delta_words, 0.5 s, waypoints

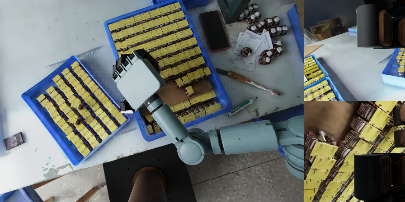R -46 510 190, 32 87 38, 30 29 -91, 44, tips -72 -72 109, -80 -125 116, -58 -138 114, -14 -81 62, 5 -92 52. L -523 424 -37, -26 37 89, 96 1 28, 147, tips -81 47 121, -118 210 87, -92 222 82, -12 82 61, 8 91 53. Camera 594, 0 98 21, 100 0 0

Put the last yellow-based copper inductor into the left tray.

R left 4 down 2 away 2 tipaway 0 close 6t500498499i502504499m502505499l500500500 L right 0 tipaway 0 open 1m500500500l500500500
